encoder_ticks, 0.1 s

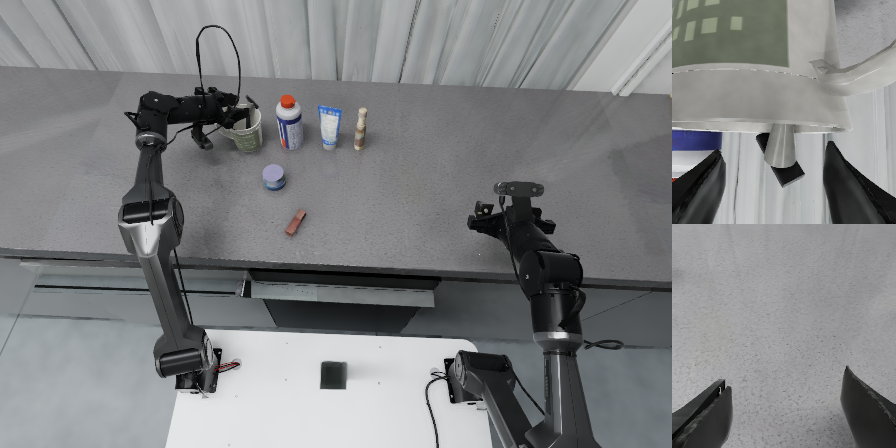R joints -7 48 -51 2 40 1, 272 -306 195, 82 -4 -56, -3 -100 2, 59. L joints 12 132 -126 -60 64 -106, 586 264 126, 60 -65 -47, 74 67 1, 51. Camera -109 8 795, 48 0 -88, 3 -100 2
1967,2598,1471,2068,2509,2060,59,2187,3547,609,1366,2773,841,51

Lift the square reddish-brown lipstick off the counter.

1965,2642,1470,2091,2507,2048,60,2198,3534,627,1366,2795,848,52
